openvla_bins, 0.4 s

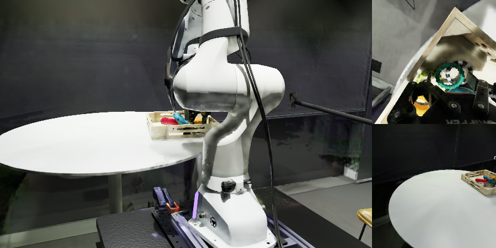R 54 14 1393, 4 96 26, -68 21 -70, 77. Camera 359, 0 -97 -23

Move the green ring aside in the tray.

128 126 127 128 128 129 97
